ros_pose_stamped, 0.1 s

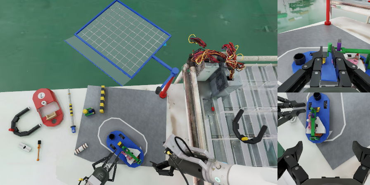R 455 -80 193, 19 54 -82, 77 -60 -21, 94. L 451 91 94, 83 -54 -15, -55 -83 -1, 17. Camera 447 23 918, 34 -3 -94, 3 -100 4
right_pose: {position: {x: 0.4547, y: -0.0797, z: 0.1929}, orientation: {x: -0.869, y: -0.394, z: -0.207, w: 0.215}}
right_gripper: {position: 0.0938}
left_pose: {position: {x: 0.4506, y: 0.0906, z: 0.0944}, orientation: {x: 0.727, y: -0.221, z: 0.624, w: 0.183}}
left_gripper: {position: 0.0172}

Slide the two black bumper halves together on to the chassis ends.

right_pose: {position: {x: 0.4578, y: -0.1156, z: 0.2067}, orientation: {x: -0.887, y: -0.364, z: -0.203, w: 0.200}}
right_gripper: {position: 0.0841}
left_pose: {position: {x: 0.4467, y: 0.0928, z: 0.1027}, orientation: {x: 0.732, y: -0.236, z: 0.610, w: 0.191}}
left_gripper: {position: 0.0383}
